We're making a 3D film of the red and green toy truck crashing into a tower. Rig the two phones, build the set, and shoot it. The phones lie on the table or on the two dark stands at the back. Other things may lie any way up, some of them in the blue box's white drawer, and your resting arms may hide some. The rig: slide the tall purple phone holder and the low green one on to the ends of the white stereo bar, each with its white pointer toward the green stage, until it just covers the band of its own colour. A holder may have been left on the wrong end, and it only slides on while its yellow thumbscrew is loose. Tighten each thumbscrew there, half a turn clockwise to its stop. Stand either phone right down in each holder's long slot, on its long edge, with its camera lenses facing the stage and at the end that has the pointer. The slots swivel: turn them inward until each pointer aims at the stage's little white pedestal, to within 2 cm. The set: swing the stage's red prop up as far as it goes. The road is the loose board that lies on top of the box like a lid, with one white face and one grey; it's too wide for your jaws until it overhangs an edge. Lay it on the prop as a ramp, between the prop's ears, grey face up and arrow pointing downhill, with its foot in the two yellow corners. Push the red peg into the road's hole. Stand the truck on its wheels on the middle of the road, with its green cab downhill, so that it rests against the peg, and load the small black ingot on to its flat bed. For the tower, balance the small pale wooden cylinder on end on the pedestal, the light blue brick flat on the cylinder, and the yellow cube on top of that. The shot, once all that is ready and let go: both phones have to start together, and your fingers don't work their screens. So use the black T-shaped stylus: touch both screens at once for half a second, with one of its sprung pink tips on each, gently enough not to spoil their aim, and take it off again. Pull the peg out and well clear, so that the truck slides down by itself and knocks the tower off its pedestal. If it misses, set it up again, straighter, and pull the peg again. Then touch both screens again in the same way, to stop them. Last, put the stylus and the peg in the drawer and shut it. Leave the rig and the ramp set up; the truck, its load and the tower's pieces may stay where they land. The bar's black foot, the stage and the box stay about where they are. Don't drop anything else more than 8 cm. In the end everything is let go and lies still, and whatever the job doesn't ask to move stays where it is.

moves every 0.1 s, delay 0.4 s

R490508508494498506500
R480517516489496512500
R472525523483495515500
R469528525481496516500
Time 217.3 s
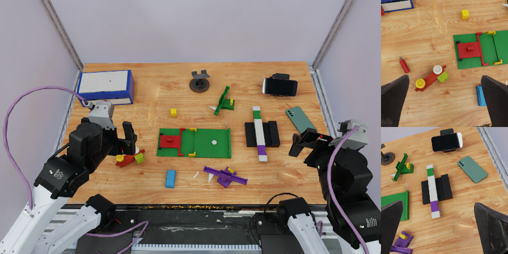C559 R581659337514524596597517481091 L444674352518547586598493483090

R477520517486497513500
R477518514487498513500
R475518512487499513500
R479514510489500511500
R476519511486500511500
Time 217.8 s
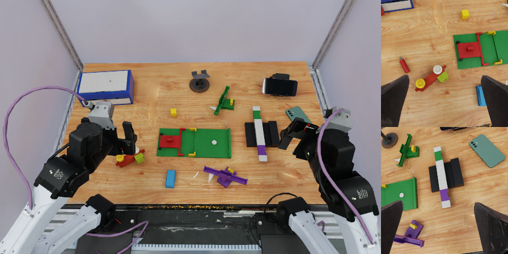C559 R573668345506546588595524481091 L444674352518547586598493483090

R474520510485501512500
R478514507489501510500
R475517506487501510500
R474518505486502510500
R478512503489502509500
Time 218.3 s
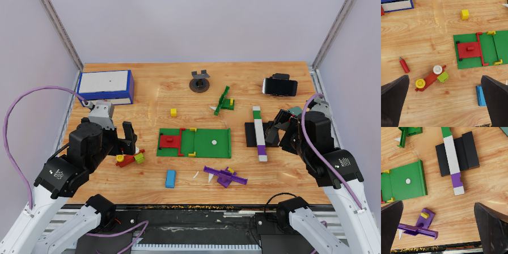C559 R565679351499566575592530475091 L444674352518547586598493483090

R476516502487503509500
R475519501485504509500
R478512500488503507500
R477517499485505506500
R475519497484506506500
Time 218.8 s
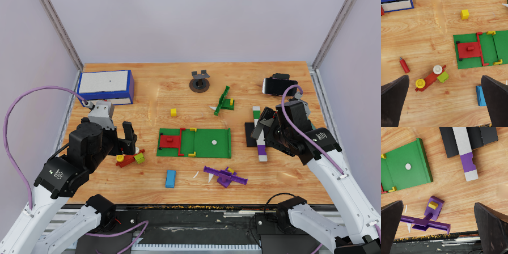C559 R557690353494580559589531467091 L444674352518547586598493483090

R479512498488505506500
R478516496486506505500
R478518494485507504500
R481514494487506503500
R480518492485507502500
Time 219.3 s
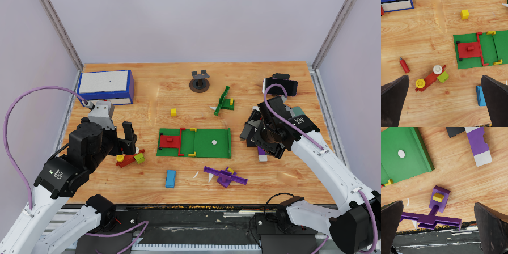C559 R549702353493592539586525456091 L444674352518547586598493483090

R482516491485508502500
R483513492487507501500
R485513491488506500500
R487509492490505499500
R488506492491504499500
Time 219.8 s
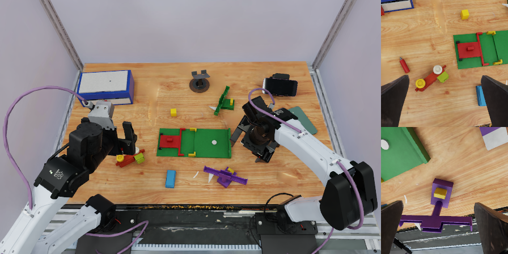C559 R543712351495598520582516445091 L444674352518547586598493483090

R490505493492504499500
R492503494494503499500
R494498496496503500500
R494497496497502500500
R494498496497501499500
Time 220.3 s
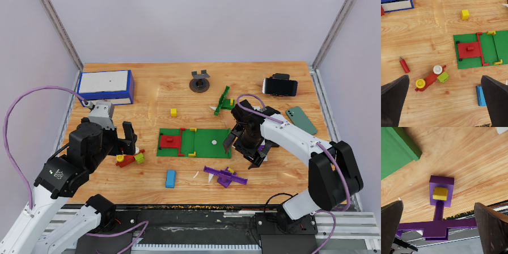C559 R539720348497600507580506440091 L444674352518547586598493483090

R494500495496501499500
R494501495495501498500
R495499497496501499500
R496496498
R496493498
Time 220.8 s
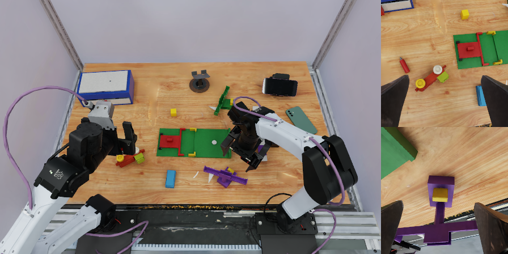C559 R538722347498600503579503439091 L444674352518547586598493483090

R497492499
R497492499
R497492499
R498493498
R500496497
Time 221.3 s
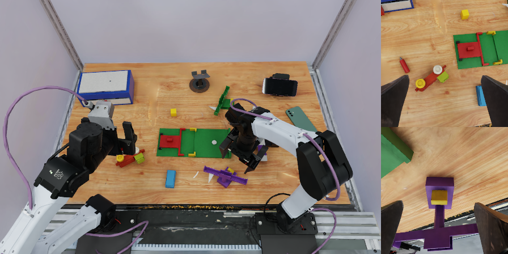C559 R537724347499600500578500438091 L444674352518547586598493483090

R501498497
R501498499
hold
hold
hold
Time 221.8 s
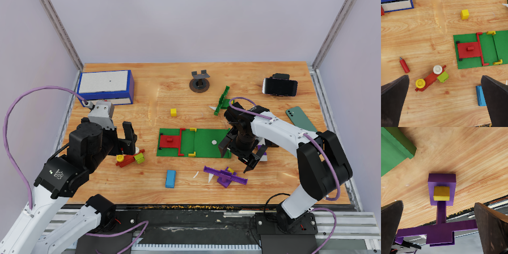C559 R536722346499600499578500438091 L444674352518547586598493483090

hold
R495508504503500502483
R491516508506501503483
R492524504505501502487
R495529500
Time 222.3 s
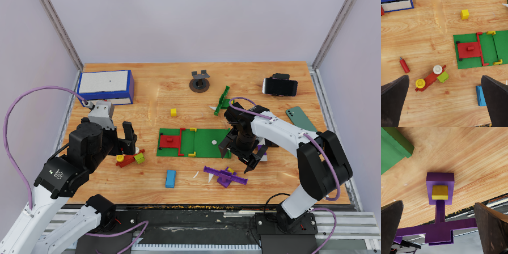C559 R537722346500600499578499438091 L444674352518547586598493483090

R498529497501500500500
R499522499
R500521498499500499500
R501520497
R503521494
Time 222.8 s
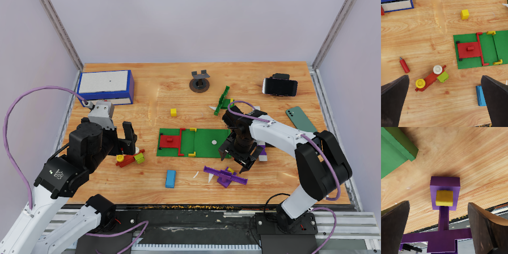C559 R534726346497600502578503438074 L444674352518547586598493483090

R504521492498500498500
R503518493498500498500
R503517494498500498500
R504518493497500498500
R504517493497500498500
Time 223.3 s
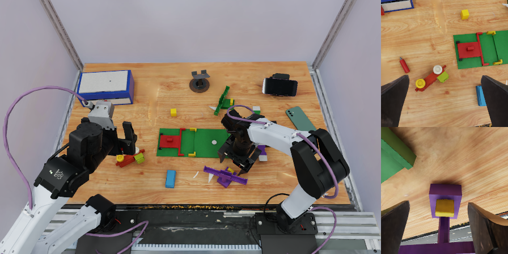C559 R534730346498600502578503438074 L444674352518547586598493483090

R504515494497500498500
R503512495
R503511495
R503511495
R503511495
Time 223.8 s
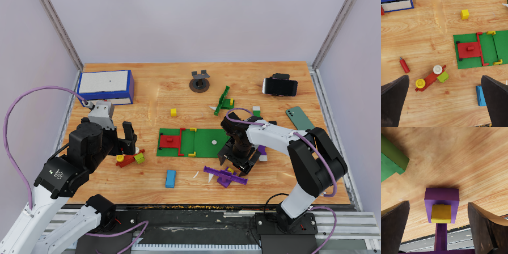C559 R534733345499600500578501438074 L444674352518547586598493483090

R503509496
R501505498
hold
hold
hold
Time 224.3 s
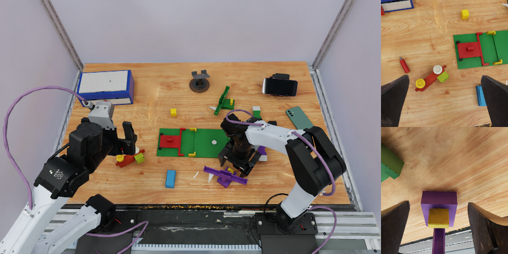C559 R535735344500600498578499438074 L444674352518547586598493483090

hold
hold
R501500499500500499460
R501500499500500499460
R501500499500500499460
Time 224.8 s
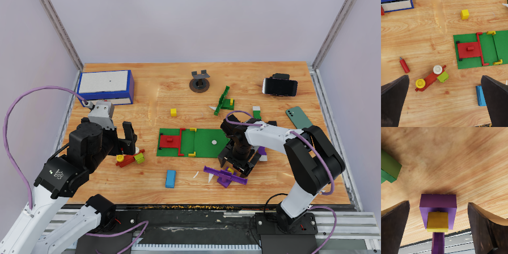C559 R535735344499600499578500438074 L444674352518547586598493483090

R501500500500500500460
R501500500500500500460
R501500500500500500460
R506490493497501498490
R511480486494502496490
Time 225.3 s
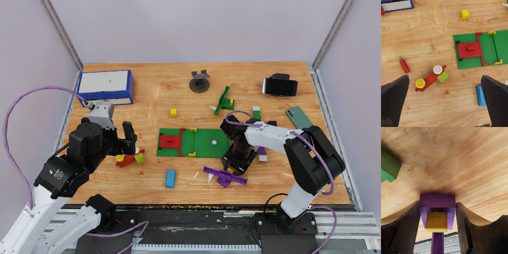C559 R535735344499600499578500438044 L444674352518547586598493483090

R517470482495506496490
R520461483496509498490
R526458487499515500490
R533462487500519500490
R539472489498523499490
R542480487496524499490
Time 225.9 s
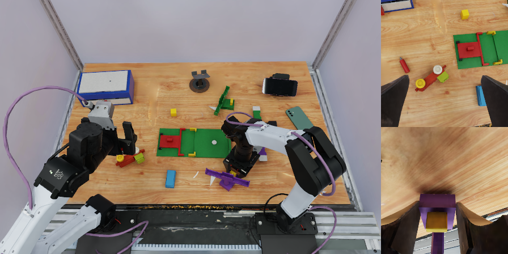C559 R539730339503600494576494435044 L444674352518547586598493483090

R542488488494525498490
R540491491493526498490
R538493495495526499490
R537494498496526499490
R534497503497526500490
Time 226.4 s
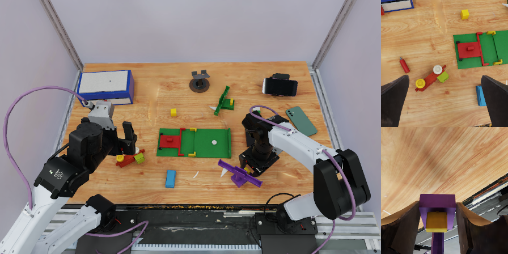C559 R553722338501600493553494416044 L444674352518547586598493483090

R530498506498523500490
R523499507499519500490
R517502507498515500490
R513504508498512500490
R511505509498511500490
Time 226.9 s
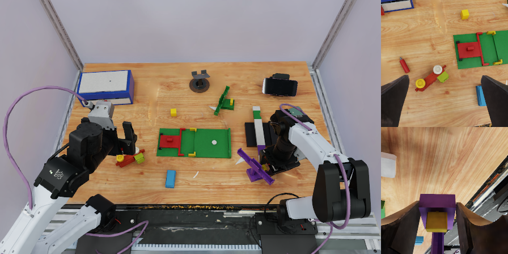C559 R567722340499599490522490403044 L444674352518547586598493483090

R510504511499510500490
R509502511500509500490
R507500510501506500490
R507499511501506500490
R507500511501506500490
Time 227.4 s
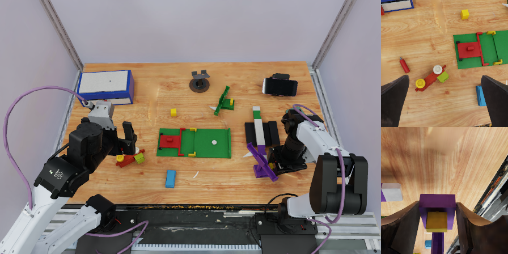C559 R571725341498599485509485402044 L444674352518547586598493483090

R507501511500506500490
R506499511501505500490
R505497511502504500490
R504494511503503500490
R504494510503502500490
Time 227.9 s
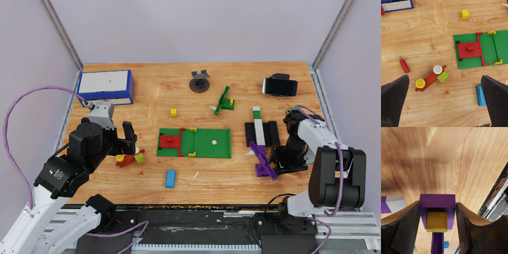C559 R573727342497598482503482402044 L444674352518547586598493483090

R503493510503502500490
R503494510503502500490
R503494508
R501496504
hold
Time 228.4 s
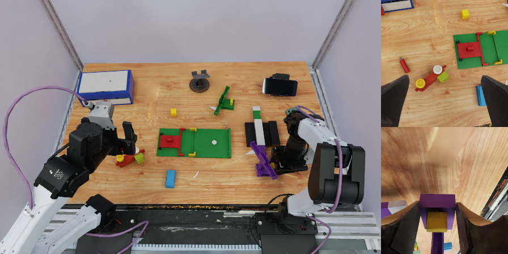C559 R574727343497598482501482402044 L444674352518547586598493483090

hold
hold
hold
hold
hold
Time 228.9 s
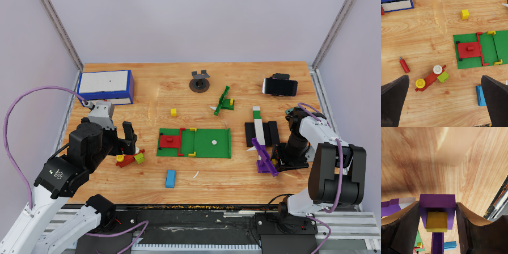C559 R574726345497599484500484401044 L444674352518547586598493483090

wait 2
R500504502502500500490
R501507506504500500490
R501508506504500500490
R501511505504500500490
R501513502503500500490
R500514499
R500515497
R500515497
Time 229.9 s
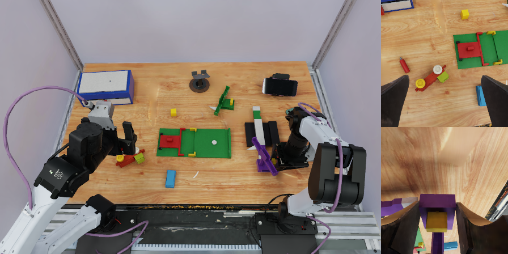C559 R575726347497599487500487401044 L444674352518547586598493483090

R500514496
R500512496
R500510497
R500509497
R500508497
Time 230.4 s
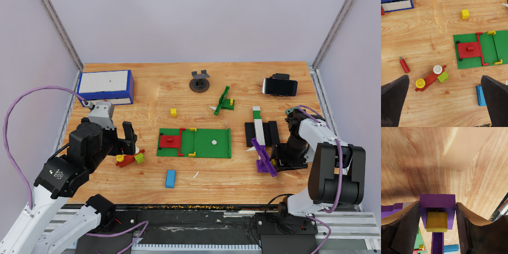C559 R574729346497599488500488401044 L444674352518547586598493483090

R500508497
R500508497
R500506498
R500504500
hold
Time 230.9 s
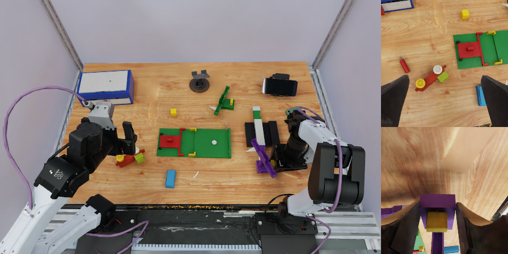C559 R574730346497599488500488401044 L444674352518547586598493483090

hold
hold
hold
hold
hold
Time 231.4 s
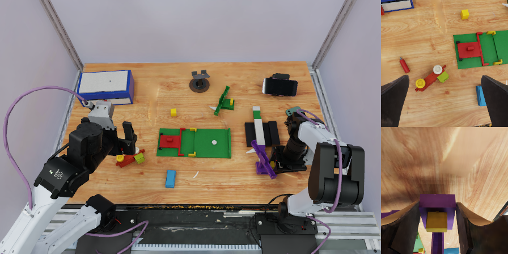C559 R574732346497599489499489401044 L444674352518547586598493483090

R500500501501501500490
R500500503
R500499504502500500490
R501499505
R501498505
R502498505
R502497505
R503497505502501500490
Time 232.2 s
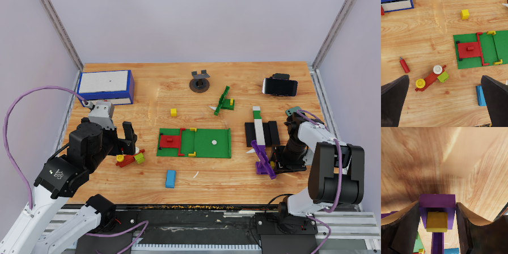C559 R574732346497599489499489401044 L444674352518547586598493483090

R502495505
R501494506
R499494507
R498494508
R497494508
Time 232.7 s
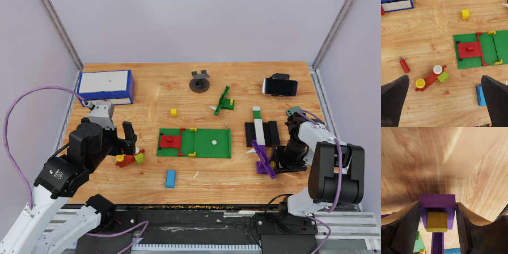C559 R575732346497599489498489401044 L444674352518547586598493483090

R497494509503500499490
R497495509504500499490
R497496510504499499490
R497497510504499499490
R498498509504499499490
R498499507503499499490
R499499506503500499490
R500499505
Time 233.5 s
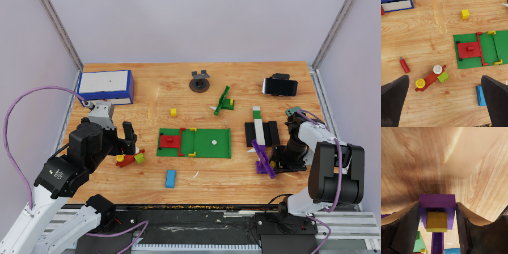C559 R575732347497599490498490401044 L444674352518547586598493483090

R501500504
R501499503
R502498503
R502496504502500500490
R502495504
R502494505
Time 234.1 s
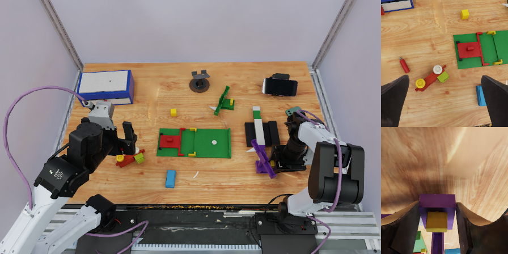C559 R575733347497600490498490400044 L444674352518547586598493483090

R501493505
R500493506
R499492507
R499492508
R498492509
R498493509
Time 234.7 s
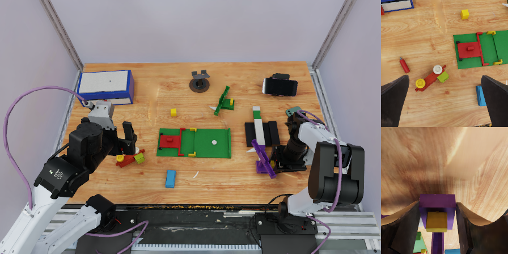C559 R575733347497599490498490400044 L444674352518547586598493483090

R497494509503500499490
R497495509503500499490
R497495509503500499490
R498495509504500499490
R499496509504500499490
R500496510504500499490
R501496511505500499490
R502496512505500499490
R502496512505500499490
R502496512505500500490
R501496512505500500490
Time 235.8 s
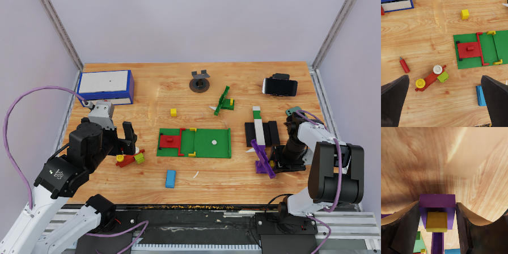C559 R574732347497599490499490400044 L444674352518547586598493483090

R501496512505500500490
R502496512505500499490
R502496512505500499490
R502496512505500499490
R502496512505500499490
R502496512505500499490
R502497512505501499490
R501497511505501499490
R501497508503501500490
R501497504502500500490
R501498502
R502499501501500500490
R502499500
R503499499500501500490
R503498499
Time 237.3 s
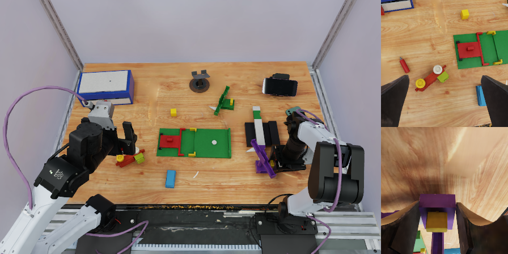C559 R574732347497599490499490400044 L444674352518547586598493483090

R503498498
R502499495
R501499492497502501490
R500499493497502501490
R499498494497502500490
R498499494
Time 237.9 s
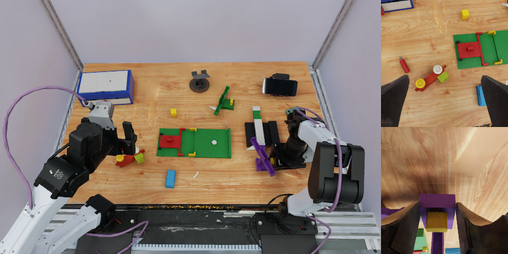C559 R575731349497600493500493400044 L444674352518547586598493483090

R498499495498501500490
R498500496
R497501496
R497502496
R497502495499501500490
R498503493
R499504491
R499504489497500501490
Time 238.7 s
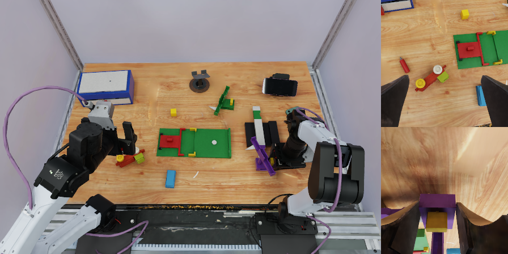C559 R574731350498600494499494400044 L444674352518547586598493483090

R500505488496500501490
R501504487496500501490
R502504487496500501490
R502503488496500501490
R502502488496500501490
R502502488496500501490
R502501489496501501490
R501501490497501501490
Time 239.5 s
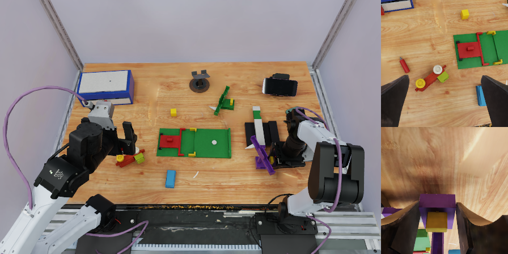C559 R575731351498600496499496400044 L444674352518547586598493483090

R501501491497501501490
R500501491497500501490
R500502492
R500501494498500501490
R500501495
R500501495
R500501495
R500501495
R500501495
R500501495
R499501495
R499501495
R499501495
R499501496
R499501496
R500501496
R500501499500500500490
R500501502502500500490
R500501502
R500501504
R500501506504500499490
R500501508504500499490
R500501509505500499490
R500501509505500499490
R500501510505500499490
R500501510505500499490
R500501510505500499490
R500501510505500499490
R500501510505500499490
R500501509505500499490
R501501508504500499490
R501501508504501499490
R501501508504501499490
R501501508504501499490
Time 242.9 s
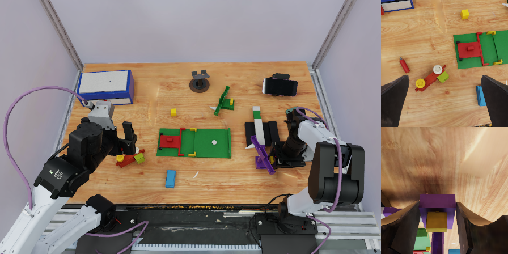C559 R575731351498600496500496400044 L444674352518547586598493483090

R501501508504501499490
R501501508504501499490
R501501508504501499490
R501501507504501500490
R501502507504500500490
R502502506504501500490
R501501506503501500490
R501500507503501500490
R501499508504501500490
R500500508504501500490
R499500509504501500490
R499501509504500500490
R499501508504500500490
R500502507504501500490
R501502506504501500490
R501502507504501500490
R501501507504501500490
R500501507504501500490
R500501507504501500490
R500501507504501500490
R500501507504501500490
R500501507504501500490
R500501507504501500490
R500501507504501500490
R500501507504501500490
R500501507504501500490
R500501507504501500490
R500501504502501500490
R499501501501500500490
R499501500
R499501499500501501490
R500501499
R500501498
R499501498
R499501498
R499501498500501501514
R499501498500501501514
R499501498500500501514
R499501493
R499502492496500500500
R499501492496500500500
R499501492496500500500
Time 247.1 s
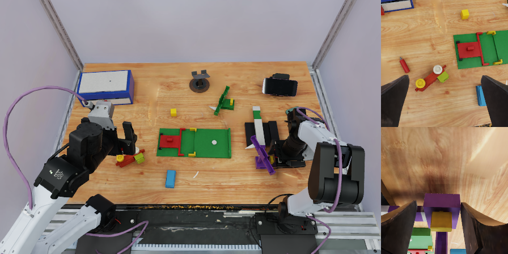C559 R575731353497600499499499400057 L444674352518547586598493483090

R499498488495500499500
R499494483494500499500
R498488482494500499500
R498483482494501499500
R496479485495500498500
R494476489495499498500
R493477493496498498500
R493481494496497498500
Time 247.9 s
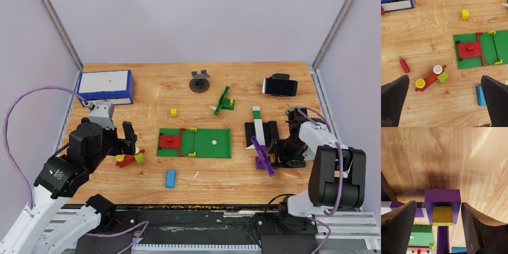C559 R574728352496600502497502400057 L444674352518547586598493483090

R495489490494497498500
R497494488493498498500
R499496488493498498500
R500497488494498498500
R500497489494498498500
